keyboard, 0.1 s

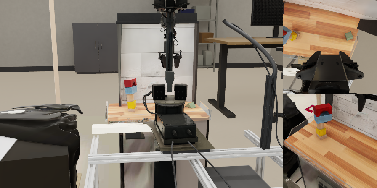R 119 169 1246, 3 100 -2, 96 -2 28, 46. Camera 357, 0 23 97, 100 0 0

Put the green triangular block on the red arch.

> d8 f10 w2 q1 x1
